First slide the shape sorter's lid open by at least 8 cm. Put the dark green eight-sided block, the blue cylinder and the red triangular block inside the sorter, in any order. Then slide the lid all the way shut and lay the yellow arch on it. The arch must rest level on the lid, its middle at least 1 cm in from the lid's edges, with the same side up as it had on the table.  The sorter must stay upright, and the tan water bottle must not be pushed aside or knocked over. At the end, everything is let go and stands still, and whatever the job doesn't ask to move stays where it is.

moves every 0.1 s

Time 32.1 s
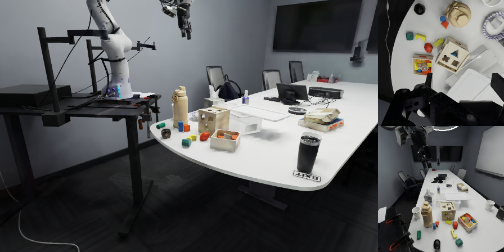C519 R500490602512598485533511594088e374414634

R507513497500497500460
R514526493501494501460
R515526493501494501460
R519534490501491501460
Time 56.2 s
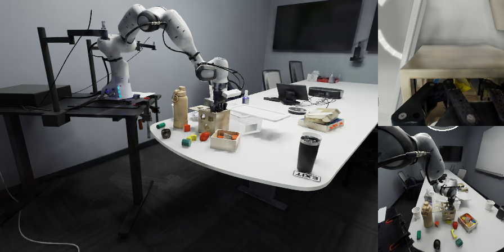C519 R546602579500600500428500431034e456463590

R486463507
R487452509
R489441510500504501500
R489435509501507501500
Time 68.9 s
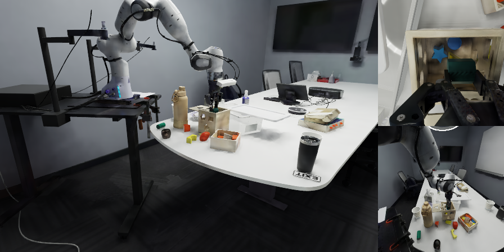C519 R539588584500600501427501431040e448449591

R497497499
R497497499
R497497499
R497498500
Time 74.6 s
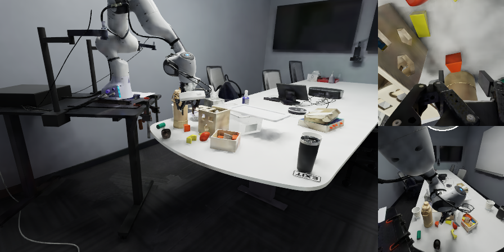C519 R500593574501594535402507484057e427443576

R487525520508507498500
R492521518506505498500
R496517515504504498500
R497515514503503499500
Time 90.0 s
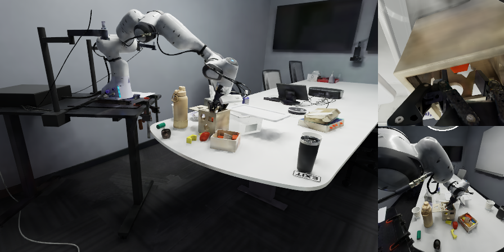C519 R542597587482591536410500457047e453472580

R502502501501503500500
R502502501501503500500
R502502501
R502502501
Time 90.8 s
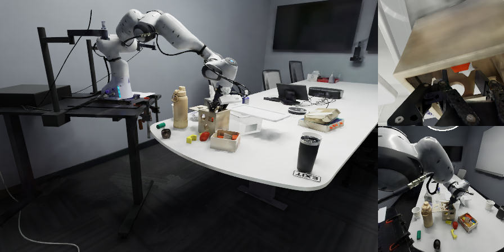C519 R542597587483591538408500460047e452472579

R490457501
R491446500497503499500
R490439501496506500500
R488451506495508500500
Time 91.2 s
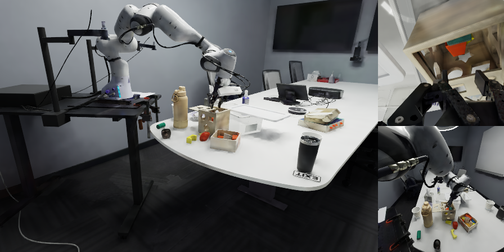C519 R542583587487592538407501464047e448463579

R487466509494508500500
R486481511494507500500
R487489512495506500500
R488491511496506500500
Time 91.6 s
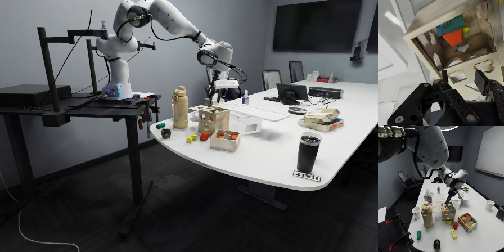C519 R540578590490593535404500472047e445455581

R490491510496506499500
R491489508496505499500
R493489505497503499500
R494489503
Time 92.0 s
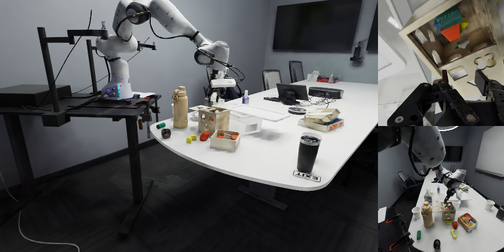C519 R538578593492594533403500477047e444451583

R496490501
R497492500
R497492500
R498492500
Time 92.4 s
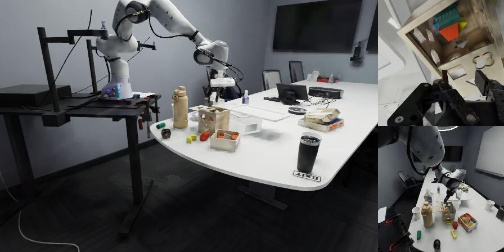C519 R538577592493594533402500478047e443450583

R498493500
R499494501
R499497501
hold
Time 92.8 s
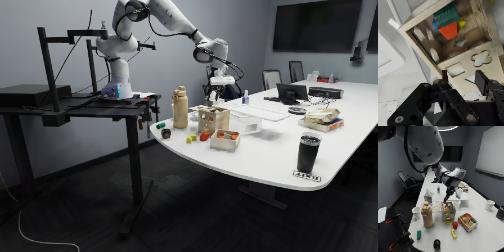C519 R537575593493595532403500477047e442449584

hold
hold
hold
R502501500
R502501500
R502501500
R502501500
R502501500
R502501500
R502501500
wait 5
R494501512499502500460
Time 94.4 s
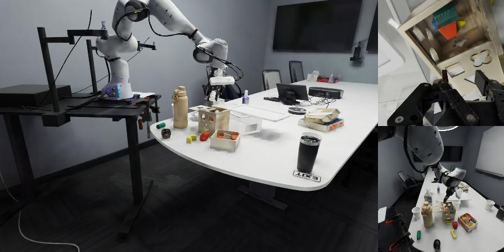C519 R537576593493595532403500477046e442448584

R485501525498505500460
R483501525497505500460
R475499528494511500465
R470496527490517500474
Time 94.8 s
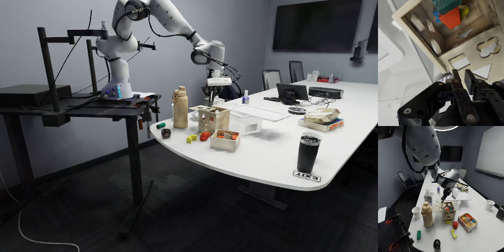C519 R536578601497595532401502485011e442446586

R467494528487522501484
R464492529485524502494
R465491525483525503500
R466491521482525503500
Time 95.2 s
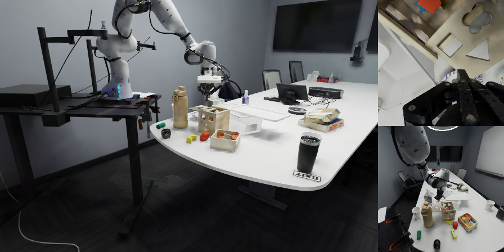C519 R530579611502597523400499509000e440439594

R468492517482525503500
R469492515482525504500
R471494515482525504500
R472496515483525504500
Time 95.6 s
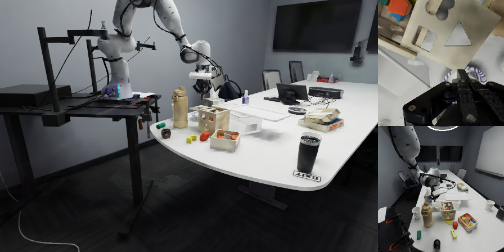C519 R523579619500600509406497535000e441433607

R474499515484525504500
R475502516485525505500
R477509514485525506500
R477515512486525507500
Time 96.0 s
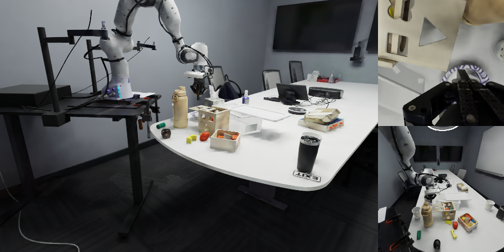C519 R518582626496600499417497555000e443431616

R482525506488521507500
R487536501490517506500
R493538495491512505500
R505528484493508504500
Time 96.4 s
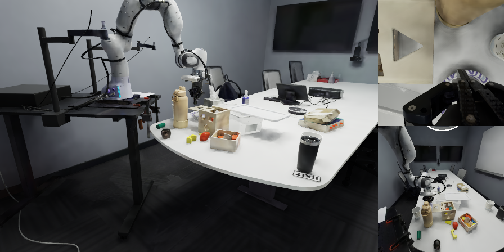C519 R513591630489599492430498571000e448436621

R516516477495504502500
R526505468496501501500
R530500462496500501500
R532498459496499502500
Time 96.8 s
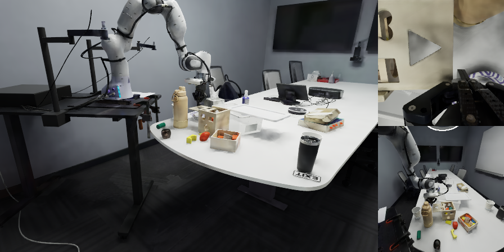C519 R519594624488599491433499574000e453440620

R531499459497498502500
R528500462498497502500
R524500467498497502500
R519501472498497502500
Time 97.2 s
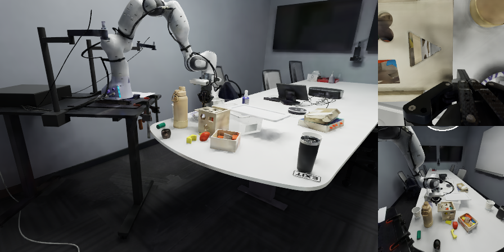C519 R528594614489599490433500574000e455444616

R516500477498498503500
R512500480498498503500
R510499483498498503500
R508499484499498502500
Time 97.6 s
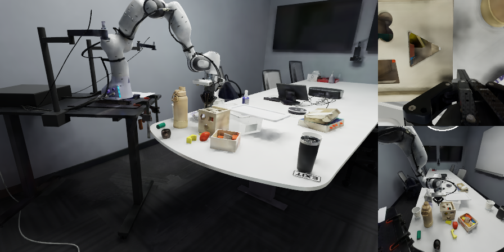C519 R532594611489599490433500574000e456446615

R507499485499498502500
R506499485499498502500
R506498485499498503500
R504498487499498503500
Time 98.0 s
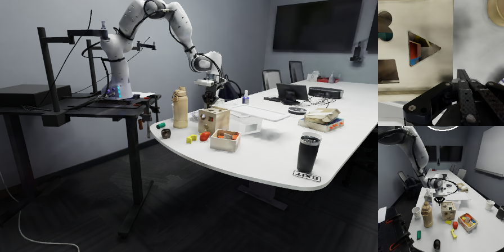C519 R534595608489599490433500574000e457447614

R502498490499498503500
R500498492499498502500
R499498493499498502500
R499498493499498502500
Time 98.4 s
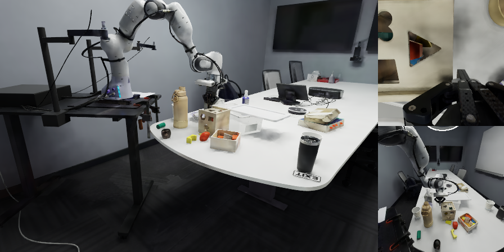C519 R535595608488599490433500574000e457448613

R499498493499498502500
R499498493
R499498494
R500499496
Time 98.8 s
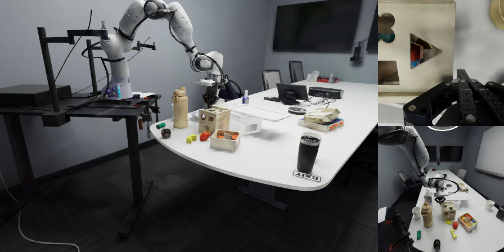C519 R534594607487599489432499573000e457448613

R500499498
hold
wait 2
R493489508
R485478515
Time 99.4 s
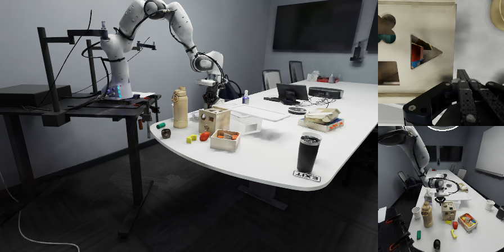C519 R534594606487599489432499573000e457447614

R479462507500499500500
R473447497501498499500
R470453480501498499500
R469464467502497498500
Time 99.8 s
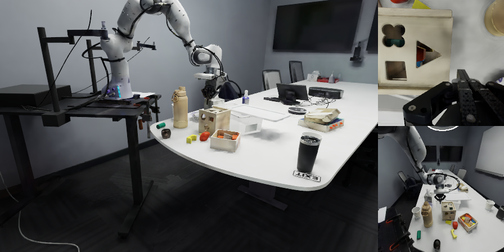C519 R533585605488599488431500572000e452441615

R468478460503497498500
R473489472503498499500
R476496474503497498540
R478499475504496497540
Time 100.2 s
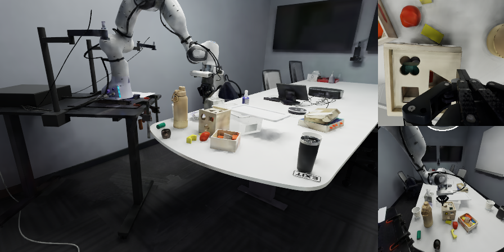C519 R526580591488599489429499571002e447436610

R477500471504496496540
R480498476503497496533
R479498474503497495525
R479498473503496495515
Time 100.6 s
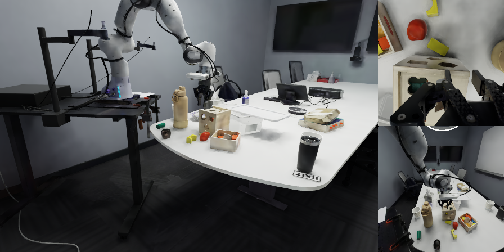C519 R521581580490599491427498568042e444436605

R477499469504496495506
R480498476503497496500
R481500474503497496500
R481502474503496495500
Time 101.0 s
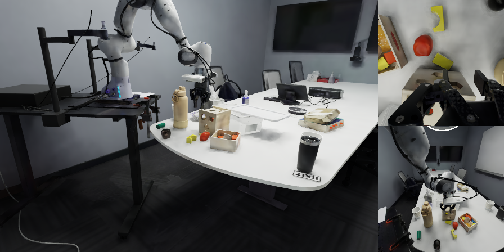C519 R516582569492599493424498565045e441436600

R480504470503495495500
R483504478503496496500
R484511478503497496500
R487517478503497495500
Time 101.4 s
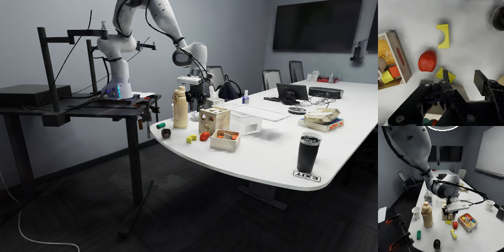C519 R510583558494600495422498563045e438436595

R487524475504496495500
R490521481504497496500
R492528483503497496500
R497533485503497495500
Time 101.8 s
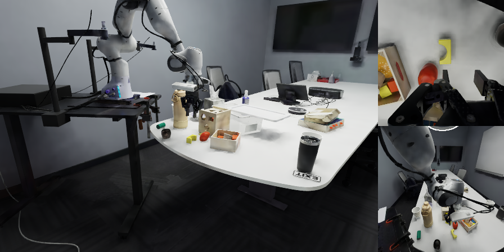C519 R505589551495600497420498561045e438439590

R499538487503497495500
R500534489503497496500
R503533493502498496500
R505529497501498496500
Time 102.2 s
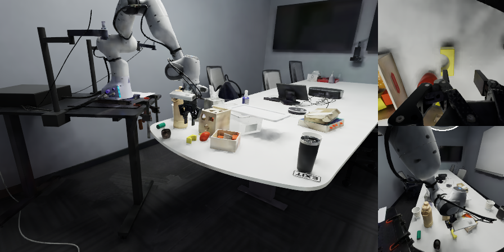C519 R503599547496600500419497559045e440446583

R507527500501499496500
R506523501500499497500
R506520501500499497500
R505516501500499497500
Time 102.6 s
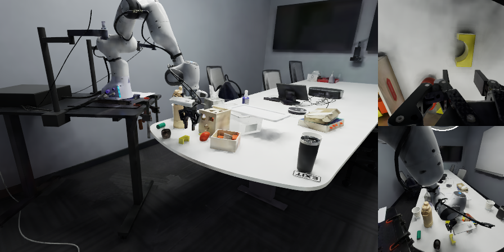C519 R503606546497600501419497558045e442451581

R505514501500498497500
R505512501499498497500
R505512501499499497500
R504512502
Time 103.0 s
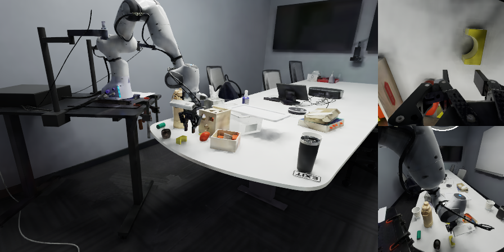C519 R503609546498600501419498558045e443453580

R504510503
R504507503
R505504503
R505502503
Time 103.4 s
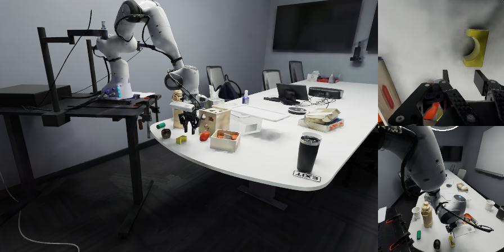C519 R503611546498600501419498558045e443455579

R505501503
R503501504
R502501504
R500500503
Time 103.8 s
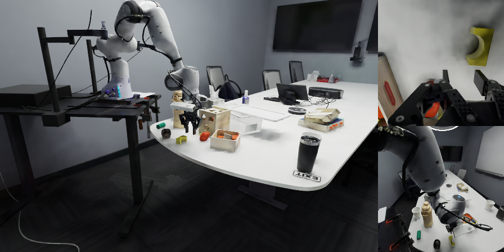C519 R504611546500600500418500557045e443456579

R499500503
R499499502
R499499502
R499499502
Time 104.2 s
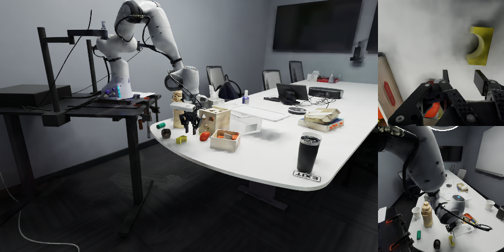C519 R504612546500600500418500557045e443456579

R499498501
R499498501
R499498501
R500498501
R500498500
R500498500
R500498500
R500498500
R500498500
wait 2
